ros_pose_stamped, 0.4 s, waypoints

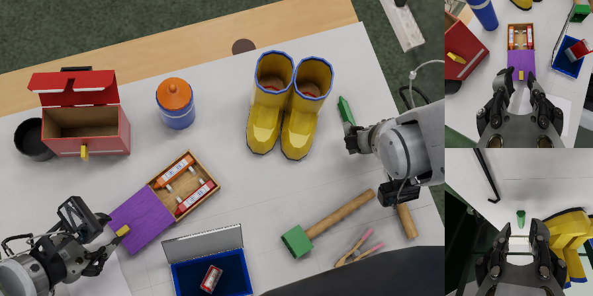R 417 -294 41, 38 0 -93, 0 100 0, 39. L 357 187 87, 32 -74 -59, -92 -40 0, 26. Camera 193 38 1048, 26 -7 -96, -28 -96 0
right_pose: {position: {x: 0.4167, y: -0.2937, z: 0.0407}, orientation: {x: 0.002, y: 0.981, z: -0.001, w: 0.192}}
right_gripper: {position: 0.0387}
left_pose: {position: {x: 0.3574, y: 0.1870, z: 0.0873}, orientation: {x: 0.747, y: -0.489, z: 0.377, w: 0.246}}
left_gripper: {position: 0.0258}

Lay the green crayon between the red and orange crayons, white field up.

right_pose: {position: {x: 0.4238, y: -0.2935, z: 0.0132}, orientation: {x: -0.002, y: 0.981, z: 0.000, w: 0.192}}
right_gripper: {position: 0.0378}
left_pose: {position: {x: 0.3573, y: 0.1871, z: 0.0871}, orientation: {x: 0.747, y: -0.489, z: 0.377, w: 0.247}}
left_gripper: {position: 0.0265}
